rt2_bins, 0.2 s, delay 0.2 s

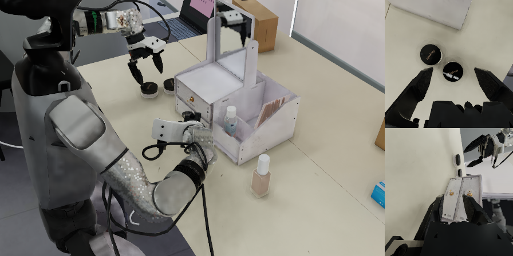R 276 6 68, 26 88 -40, 35 30 89, 36. L 295 247 67, 17 -37 -91, -92 -40 -1, 79. Camera -95 -693 712, 38 67 -64, 87 -49 0

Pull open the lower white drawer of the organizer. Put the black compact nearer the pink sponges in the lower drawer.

0 134 131 125 114 113 136 140 128 128 128 128 128 128 1
